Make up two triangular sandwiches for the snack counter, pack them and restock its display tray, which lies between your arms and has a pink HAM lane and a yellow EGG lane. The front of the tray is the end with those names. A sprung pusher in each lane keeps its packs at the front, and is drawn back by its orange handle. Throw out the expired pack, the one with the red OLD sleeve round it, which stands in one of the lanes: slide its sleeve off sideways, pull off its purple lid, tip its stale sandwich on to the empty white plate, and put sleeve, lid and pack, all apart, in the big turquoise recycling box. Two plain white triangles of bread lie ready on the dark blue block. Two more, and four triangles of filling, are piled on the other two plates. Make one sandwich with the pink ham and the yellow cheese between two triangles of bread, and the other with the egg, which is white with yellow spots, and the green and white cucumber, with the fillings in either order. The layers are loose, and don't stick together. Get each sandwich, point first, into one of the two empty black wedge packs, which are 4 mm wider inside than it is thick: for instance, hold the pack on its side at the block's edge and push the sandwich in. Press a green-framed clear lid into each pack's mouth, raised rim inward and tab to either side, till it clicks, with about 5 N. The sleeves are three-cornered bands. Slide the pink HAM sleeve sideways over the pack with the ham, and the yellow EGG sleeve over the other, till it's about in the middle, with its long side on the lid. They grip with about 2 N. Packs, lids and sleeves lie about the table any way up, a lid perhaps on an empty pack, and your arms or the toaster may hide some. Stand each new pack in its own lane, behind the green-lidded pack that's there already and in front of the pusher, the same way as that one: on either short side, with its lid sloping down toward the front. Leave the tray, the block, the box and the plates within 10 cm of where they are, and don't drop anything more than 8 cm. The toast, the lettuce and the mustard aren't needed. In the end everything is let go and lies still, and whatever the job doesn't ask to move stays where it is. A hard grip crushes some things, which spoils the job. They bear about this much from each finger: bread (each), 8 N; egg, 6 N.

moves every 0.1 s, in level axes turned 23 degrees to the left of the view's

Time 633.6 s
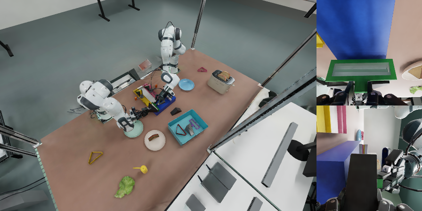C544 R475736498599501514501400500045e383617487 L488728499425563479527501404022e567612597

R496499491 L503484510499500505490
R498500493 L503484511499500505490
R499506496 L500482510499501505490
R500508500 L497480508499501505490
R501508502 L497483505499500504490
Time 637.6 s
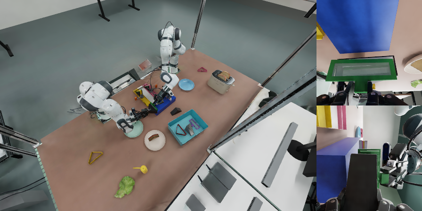C544 R474736496599500512500400499045e382618485 L483726500422559479526500403022e566612597

R501498502 L497502501
R501498501 L499502501
R501498501
R501497500
R501497500
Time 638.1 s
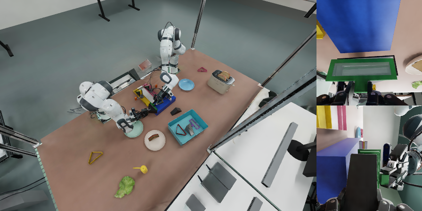C544 R474736496599500512500400499045e382618485 L483726500422560480526501403022e566612597

R501497500
R501497500
R501497500
R501497500
R501497500
R501497500
R501497500 L501501500
R501497500 L501502499
R501497500 L502502498
R501497500 L502502496
R501497500 L503503494
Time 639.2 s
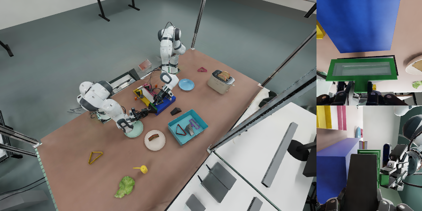C544 R474736496599500512500400499045e382618485 L483726500422560480525501403022e566613597

R501498500 L504503493
R501498500 L504504492
R501498501 L504505492
R500498501 L503505492500497499490
R500499502 L503505493500496499490
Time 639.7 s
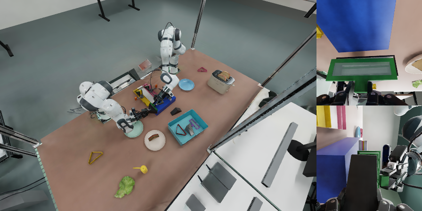C544 R474736495599500512500400500045e382618485 L483726499422559481525501403022e566613596

R500499502 L502506494500495499490
R500499502 L502506494500494499490
R500499502 L501507494500493499490
R500499502 L501508495500493499490
R500499502 L502510495500494499490
R500499502 L502512496500494499490
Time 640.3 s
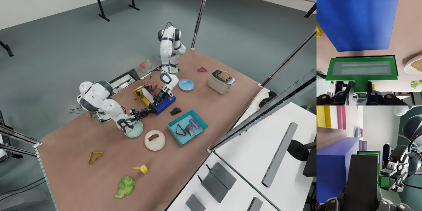C544 R474736495599500512500400500045e382618485 L482726499422559479527501404022e566613596

R500499502 L503513496500495499490
R500499502 L503515496500495499490
L503516497499496498490
L503516497499496498490
L503516497499496498490
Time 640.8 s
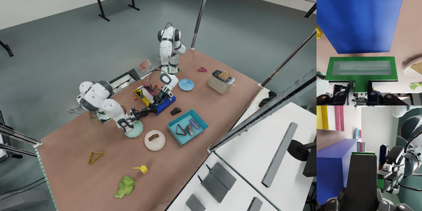C544 R475735497599499513499400500045e382618485 L482727499423560479528502404022e565614596

R497503497 L502510496499496499490
R498502497 L503509496499496499490
R498502497 L503509496499496499490
R498502497 L503509496499496499490
R498502497 L503509496499496499490
R498502497 L503509496499497499490
R498502497 L503509496499497499490
R498501497 L504509496499496499490
R498501497 L504508497499496499490
R499501498 L504508497499496499490
R499501498 L504508497499497499490
R499501498 L504508497498497499490
R499500498 L504508497499497499490
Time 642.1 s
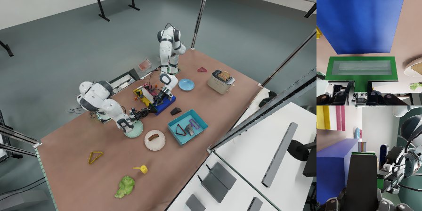C544 R474736496599499513499400500045e382618485 L481728499423559478529502404022e565614596

L505507498499497499490
L504506498498497499490
R499503499 L502499498497498499490
R499503500 L501495499
R500503501 L501495500
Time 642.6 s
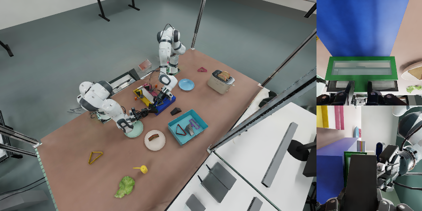C544 R474735496599498512498400500045e382618485 L482731498424560476532502405022e563615596

R500503501 L501495500
R500503501 L501496500
R500503501 L501496500
R500503501 L501496500
R500503501 L501496500
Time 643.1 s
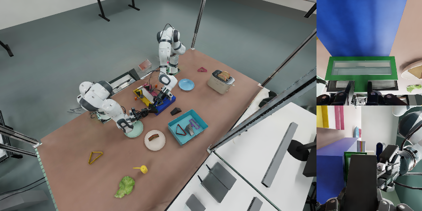C544 R474735496599498512498400500045e382618485 L482731498424560475531500405022e563615596

R500503501 L502496500
R500503501 L502496500
R500502500 L502497500
L502497500
L502497500
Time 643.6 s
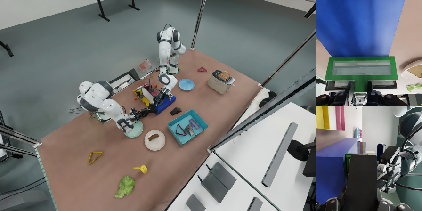C544 R474736496599499513499400500045e382618485 L482731498424560475531500405022e563615596

L502497500
L501497501
L500497501
L500497502
L500497502
L500498502
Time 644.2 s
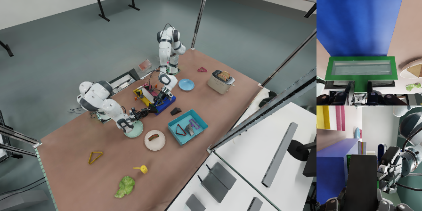C544 R474736496599499513499400499045e382618485 L482730497424560475531499405022e563615596

L500499502
L501500502
L501501503
L501501502
hold
hold
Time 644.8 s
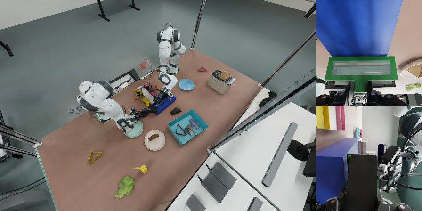C544 R474736496599499513499400499045e382618485 L483730498424560475532500405022e564615596

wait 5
L499500501
L498499501501501500490
L498499500501501499490
L497499500501501498490
L497499500501501496490
L496499500501502495490
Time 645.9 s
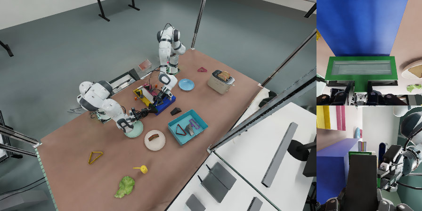C544 R474736496599500513500400500045e382618485 L482729499424561476531502405022e564614597

L496499498501502494490
L495499497501501493490
L495500495500501492490
L494500495500500492490
L494500495500500492490
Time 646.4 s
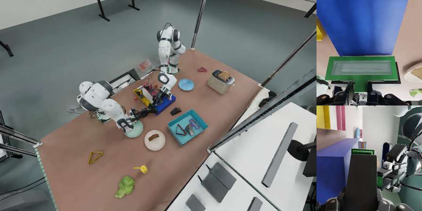C544 R474736496599500513500400500045e382618485 L481728500427565479530503405022e564614597

L494501494500500492490
L495501494500501492490
L495501494500501492490
L495501493500501493490
L495501493500501494490
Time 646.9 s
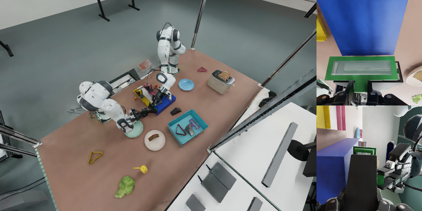C544 R474736496599500513500400499045e382618485 L480728500431570481530504405022e563614598

L496501492499501496490
L496502492497500497490
L496502491496499498490
L496502491495498499490
L496502491495498500490
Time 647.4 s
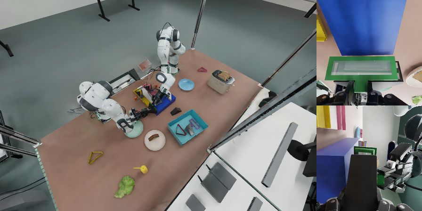C544 R474736496599500512500400499045e382618485 L480728500432571481530503405022e563614598

L497502491495498500490
R501499502 L496502493496500500490
R501499503 L496502493497501500490
R501499503 L496502494
R501499503 L496502494
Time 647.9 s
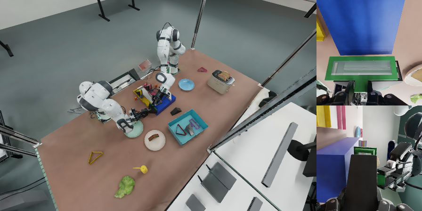C544 R474736495599500512500400499045e382618485 L480728500432570479531502405022e563614598

R501499503 L496503494
R501499503 L496503495
R501499503 L496502495
R501499503 L496501496
R501499503 L496500498
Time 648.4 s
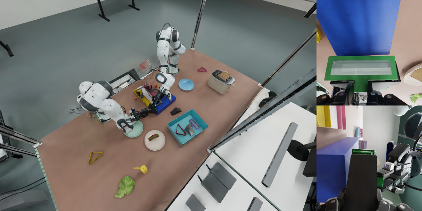C544 R474736495599500512500400499045e382618485 L480729498432570478530500405022e562615598

R501499503 L497499499
R501499503 L497498500
R501499503 L498498500
R501499503 L498498500
R501499503 L498498500
R501499503 L498498500
R501499503 L498498500
R501499503 L498498500
R501499503 L498498500
R501499503 L498498500
R501499503 L498498500
R501499503 L499498500500500502490
R501499503 L501497501499500505490
R501499503 L503497502499500508490
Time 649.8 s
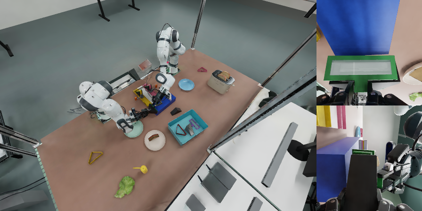C544 R474736495599500512500400499045e382618485 L480729498431569477531499405022e562615598

R501499504 L505496503498501510490
R501499504 L507495505499501511490
R501499504 L509495505499501512490
R501499504 L510494507499501512490
R501499503 L512493508499501511490
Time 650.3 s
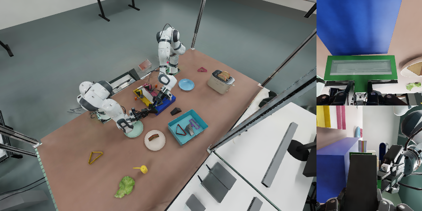C544 R474736495599500512500400499045e382618485 L480729497424560474531499405022e562615597

R500500502 L513492509499501511490
L514491512499502509490
L516490512499502507490
L518488514500502506490
L520486514500502505490
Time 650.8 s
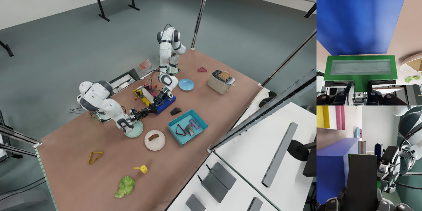C544 R474736496599499512499400499045e382618485 L482729497419552473531499405022e564615595

L521484515500503508490
R498501500 L522482516499503510490
R498502499 L521482516498504513490
R497503498 L520483518498504513490
R497503496 L517485520499504511490
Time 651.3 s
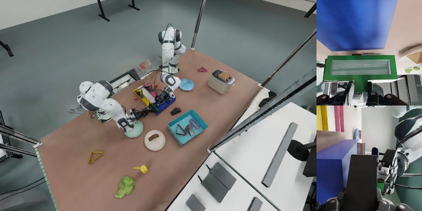C544 R475735497599499513499400499045e383618486 L484727497414544474529500404022e566614594

R497502495 L515487520500503508490
R497502495 L513489520501502505490
R497502495 L512490520501502503490
R497502495 L512491519502502503490
R497502496 L512491519502501502490
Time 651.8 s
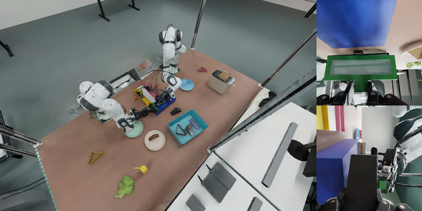C544 R475735497599499513499400499045e382618485 L485725498411538475527500404022e568614593

R498502497 L513493518
R498501498 L511495516
L508498513
L505501509
L502504504
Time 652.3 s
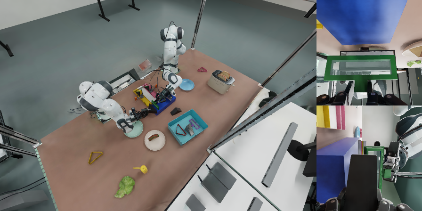C544 R474736496599499512499400500045e382618485 L488722502410537475527501404022e571610595

L500505500
L499505498
L498504497
L498504497
L498503497
L498503497
L498503497
L498503497
L498503497
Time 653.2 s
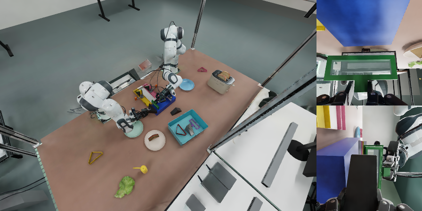C544 R474736496599500512500400499045e382618485 L488723503410538476526501404022e572610595

L498503497
L498502497
L499501498
hold
hold
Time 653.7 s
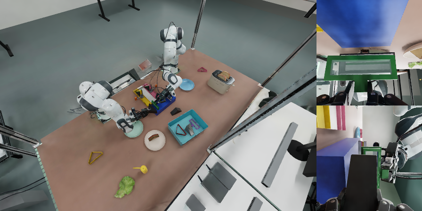C544 R474736496599500512500400500045e382618485 L488724502411538476526501403022e571611594

hold
hold
R501499500 L501498499
R501498500 L501497498500499501490
R501495500 L501496494500497501490
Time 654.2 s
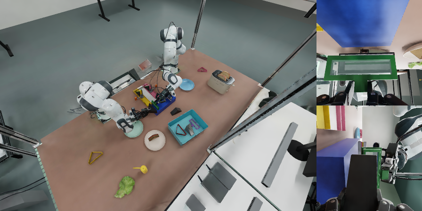C544 R474736496599499513499400500045e382618485 L488723502411538476527502404022e571611594

R500493499 L501495491500495502490
R500491498 L501493488499493502490
R499489498 L501492486499491502490
R499488497 L501494487499491502490
R499488497 L501495489499492501490
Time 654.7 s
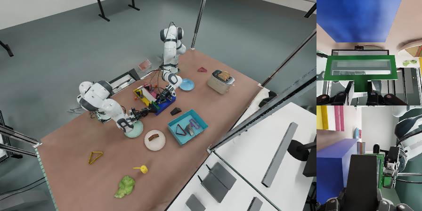C544 R475735497599499513499400499045e382618485 L488721498411535471532503405022e571611594

R498488498 L500497493499494500490
R498489498 L500498496499495499490
R498490498 L500499497499496499490
R498491498 L499499498499496499490
R498491497 L499499499499497499490
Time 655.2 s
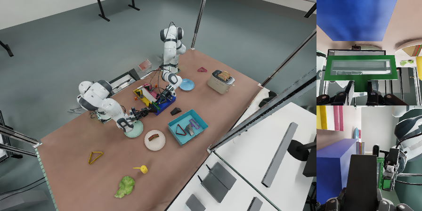C544 R474734497599499513499400500045e381617486 L488721497412535469534503406022e571611594

R498492497 L499499499499497499490
R499493498
R500496498
L500498501
R501502499 L501498501
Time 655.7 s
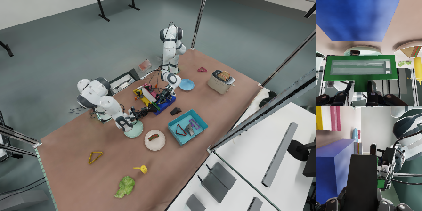C544 R474731496599499513499400500045e381614489 L487721497413536467536503407022e570611595

R502504499 L502498500
R502504498 L502498500
R502503498 L502498501
R502503498 L502498501
R502503499 L502498501
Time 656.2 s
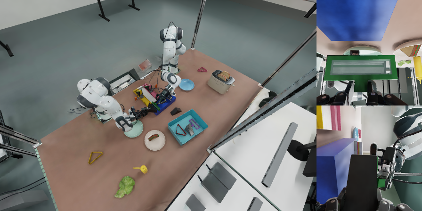C544 R474731496599500513500400500045e381614489 L487721497413536467536502407022e570611595

R502503500 L502498501
R502503500 L502499501
R502503501 L502500501
R501503501 L502501501
R501503500 L502501501
R501502500
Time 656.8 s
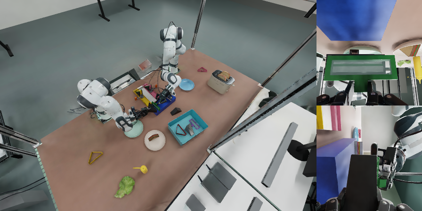C544 R474732496599500512500400499045e381614489 L488721497413536467536502407022e570611595

R501501499
R502500499
R502500498
R502500498
hold
hold
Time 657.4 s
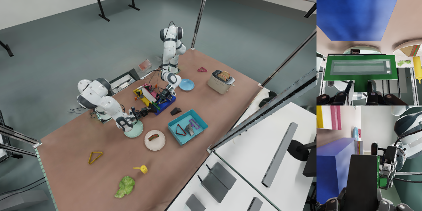C544 R474732496599500512500400499045e381615488 L488721497413536467536502407022e571611595

hold
hold
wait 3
L499500500
L498501499499500501490
L496502498
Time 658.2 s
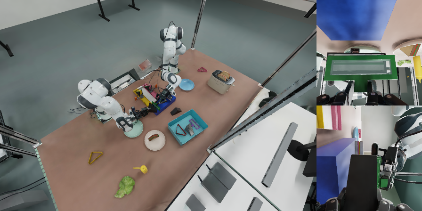C544 R474732496599499512500400500045e381615488 L488721497412535467536502407022e571611595

L494504497
L493505496500500501490
L492507496
L491507496
L490508496
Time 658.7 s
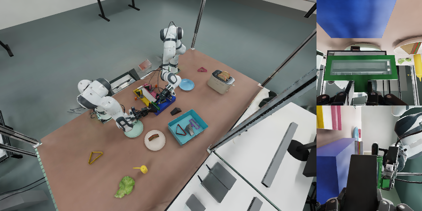C544 R474732496599499512500400500045e381615488 L487720497412534467536502407022e571611595

L489509496
L489509496
L489509496
L490509495
L490509495
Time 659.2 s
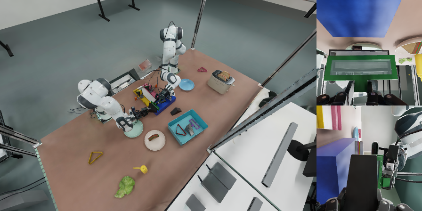C544 R474732496599499512500400500045e381615488 L486720498412534467536502407022e570611595

L491509494
L491509494
L492509494
L492509494
L492509494
L494508495
L497506497
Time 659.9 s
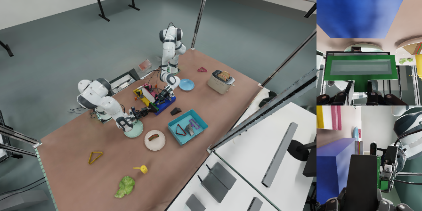C544 R474732496599499512500400500045e381615488 L484721497412533467535502407022e569612594

L499503498
R500498501
R501498502 L501501501
R501498503 L501501501
R501498503 L501501501
R501498503 L501501502
R501498503 L502501502
R501497503 L502501502
R501497503 L502501502
R501497503 L502501502
R501497503 L502501501
R501497503 L502500501
R501497503 L503500501
R501497502 L504500501
R501497502 L505500501499500500490
R501497502 L505501501
R501497502 L506502500
R501497502 L506503500
R501497502 L506504499
R501497502 L506504499
R501497502 L505505499
R501498502 L504505500
R501498502 L503505500
R501498502 L502505500
R501498502 L501505500
R501498502 L501506501
R501498502 L500506501
R501498502 L500507501
R501498502 L500508501
R501497501 L500509501
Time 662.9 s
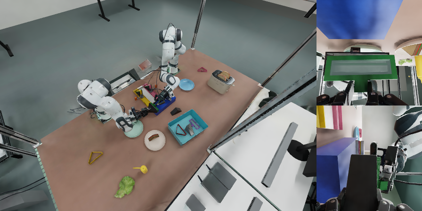C544 R474733496599500512500400500045e381615488 L483722496412534467536502407022e568613594

R501497501 L500509501
R501497501 L499510501
R501497501 L499511501
R501497501 L499511501
R501497501 L499512501
R501497501 L499512501
R501497501 L499511501
R501497500 L499511501
R501497500 L499511501
R501497500 L499511501
R501497500 L499511501
R501497500 L499511501
R501497500 L499511501
R501497500 L499511501
L498509501
R498502497 L499507500
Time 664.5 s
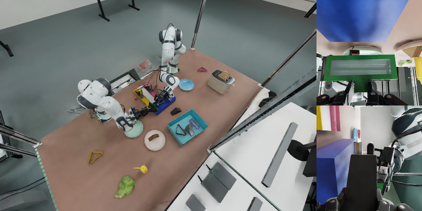C544 R474732497599499513499400499045e381615488 L483723497412535466537502407022e567613594

R498501497 L499506500
R498501497 L499506500
R498501497 L499506500
R498501497 L499506500
R498501497 L499506500
R498501497 L499506500
R498501497 L499506500
R498501497 L499506500
R499500497 L500505500
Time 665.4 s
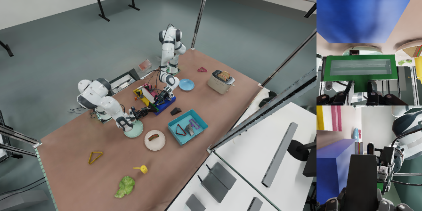C544 R474733497599500513500400499045e381615488 L483724497412534466537501407022e567614594

R499499497 L500504500
R500498497 L500503500
R500498497 L500503500
R500498497 L501503500
R500498497 L501503500
R500498498 L501503500
R500498498 L501503500
R500499498 L501503501
L501504501
L501504501
L500504502
L500504502
L500504503
L500504505
L499503506
L499504507
L498504509
L498504510
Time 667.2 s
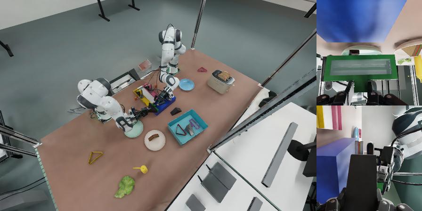C544 R474732496599500512500400500045e381615488 L483724496412533465537501407022e567614593

L497504512500501500490
L497504513
L496504514
L496504515500503500490
L496504514500504500490
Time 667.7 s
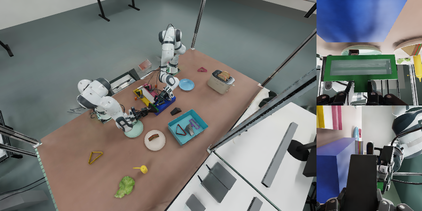C544 R474732496599500512500400500045e381615488 L483724496412532465537500407022e567614593

L495504514500505500490
L495504513501506500490
L495504512501507500490
L495504512501507499490
L495504511501507499490
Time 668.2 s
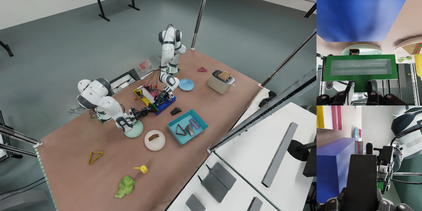C544 R474732496599500512500400500045e381615488 L483724496412531465536499407022e566614593

L495505511502507499490
L495505511502507499490
L495505511502506499490
L495506510502506499490
L495506510502506498490
L495506510502506498490
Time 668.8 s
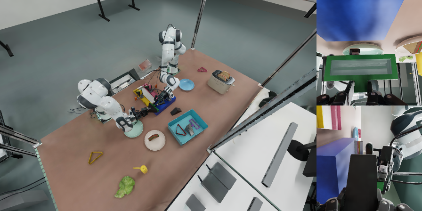C544 R474732496599499512499400500045e381615488 L483723496411531466535499406022e567614593

L495506510502505498490
L495506510502505499490
L495506510502505499490
L495506510502505499490
L495506510502505499490
L495506510502505499490
L495506510502505499490
L495506510502505499490
L495506510502505499490
L495506510502505499490
L495506510502505499490
L496506510502505499490
L496505510502504499490
L496504510502503499490
L497503511502502500490
L498502511502501500490
L498501511502500500490
L499500511502499501490
L499499511502498501490
L498499512
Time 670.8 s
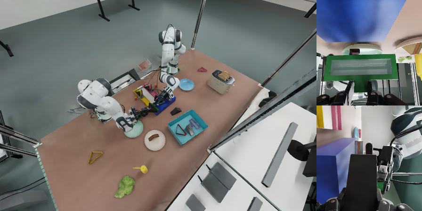C544 R474732496599499513500400500045e381615488 L483724496411531465537500407022e566614593

L497498513
L497498514
L497498514
L497497514
L497497514
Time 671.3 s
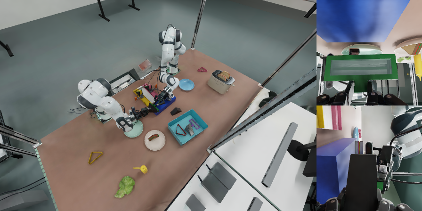C544 R474732496599500513500400499045e381615488 L483724496412531465537501407022e566614593

L497497514
L497497514
L497497514
L497497514
L497497514
L497497514
L497497514
L497497514
L497497514
L497497514
L497497514
L497497514
L497497514
L498497513
L498497513
L500497512
L501497512500500500490
L503497511
L505496510499500500490
L505496510
L506495510
L506495510
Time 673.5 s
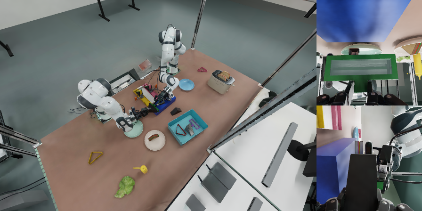C544 R474732496599499512499400499045e381615488 L483724496412530464538500407022e566614593

L506494509
L506494509
L506494509
L505495509
L505495509
L504495509
L503495509
L502495508
L501495508
L500495509
L499495509
L499495510
L498495511
L498495512
L498495513
L498495513
L498495513
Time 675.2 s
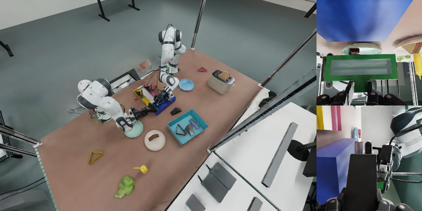C544 R474732496599499512499400499045e381615488 L483724497412530464538500407022e566614594

L498494513
L499494513
L499494513
L499495513
L498495513
L498495513
L498495513
L498495514
L498495514
L498495514
L498495514
L498495514
L498495514
L498495514
L498496514
R501500500 L499496513500500500490
L499496513
L500496512
